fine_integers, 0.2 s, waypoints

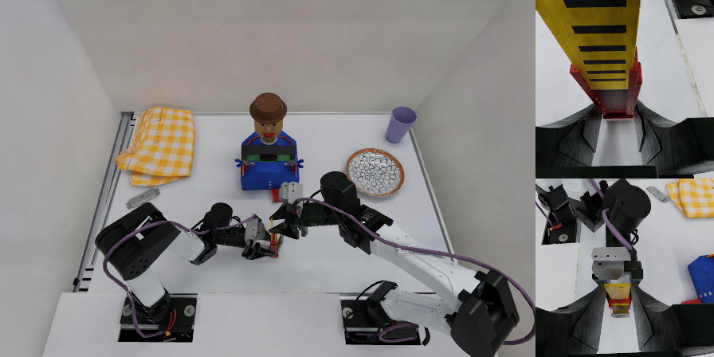R 178 -12 209, 4 96 -28, 100 -4 0, 30. L 177 -10 47, -4 -97 -26, -100 4 -1, 40. Camera -139 -17 935, 53 2 -85, 1 -100 -2
17776,-1180,20927,-14506,-13935,-10893,3001,17662,-1043,4671,13583,-14262,10518,3993

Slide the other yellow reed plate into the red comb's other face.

17853,-1191,17477,-14738,-14146,-10708,0,17675,-1048,4666,13578,-14267,10520,2992
